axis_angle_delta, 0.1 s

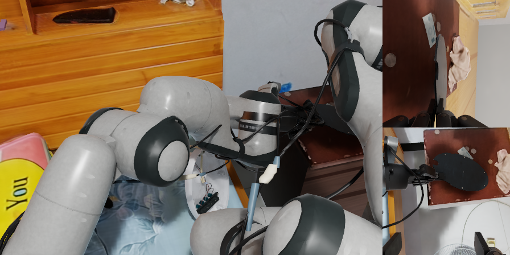R 223 -559 328, 33 -18 -93, -21 -97 11, 89. L 378 -608 82, -4 -93 -37, -1 -37 93, 6. Camera -353 52 915, 69 -25 -68, -34 -94 0

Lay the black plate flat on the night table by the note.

right position: 0.0 0.0 0.0
left position: 0.0 -0.2 -1.2; rotation: -0.92 -0.13 -0.36 0.5; gripper: 0.2
